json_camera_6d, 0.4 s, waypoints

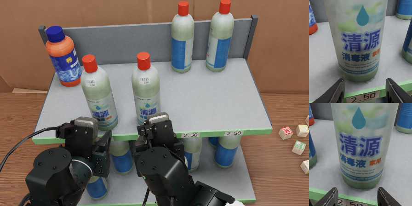R -7 70 608, -22 -55 81, 97 -22 12, 40. L -128 73 607, 21 -56 80, 98 12 -17, 40. Camera 793, -5 -67 -74
{"right": {"position": [-0.007, 0.070, 0.608], "rotation": [-0.110, -0.810, -0.576, 0.969, -0.215, 0.118], "gripper": 0.040}, "left": {"position": [-0.128, 0.073, 0.607], "rotation": [0.000, -0.817, -0.576, 0.977, 0.122, -0.172], "gripper": 0.040}}

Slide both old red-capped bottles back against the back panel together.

{"right": {"position": [-0.007, 0.067, 0.608], "rotation": [-0.105, -0.808, -0.580, 0.969, -0.215, 0.125], "gripper": 0.040}, "left": {"position": [-0.127, 0.073, 0.607], "rotation": [0.000, -0.817, -0.576, 0.978, 0.121, -0.172], "gripper": 0.040}}
